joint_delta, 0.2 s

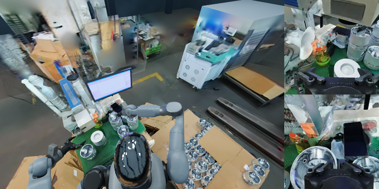R joints 39 76 -80 88 131 -22 27, 551 191 170, 37 54 -76, 65 -73 -20, 14. L joints 131 -50 -111 -122 -51 35 52, 297 453 253, 74 -31 -60, -39 -92 0, 103. Camera -84 -33 1177, 66 -3 -75, -7 -100 -2

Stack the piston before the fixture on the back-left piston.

R497501495496494499499486
